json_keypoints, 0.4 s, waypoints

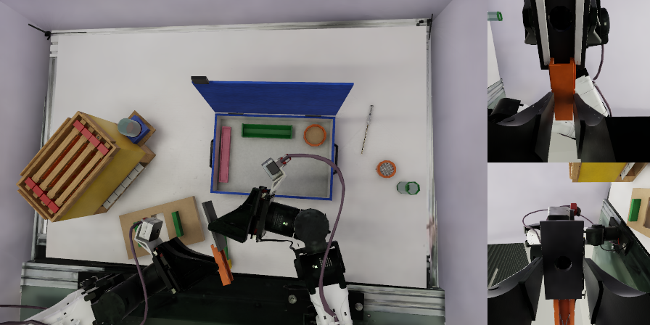R 240 -68 277, 20 98 -7, 1 -7 -100, 46. L 157 -54 274, 57 -82 8, -2 9 100, 21. Camera 327 -194 896, 5 13 -99, 4 -99 -13
{"right": {"points": [215.5, -185.1, 285.5, 239.2, -65.4, 309.9, 240.0, -70.2, 244.5]}, "left": {"points": [88.9, 44.5, 264.6, 156.7, -52.0, 294.8, 157.4, -55.5, 253.6]}}

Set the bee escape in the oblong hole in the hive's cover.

{"right": {"points": [215.2, -185.2, 286.1, 238.1, -67.0, 288.0, 238.3, -68.4, 268.0]}, "left": {"points": [105.6, 50.9, 264.7, 175.1, -45.6, 283.5, 175.4, -47.2, 263.6]}}
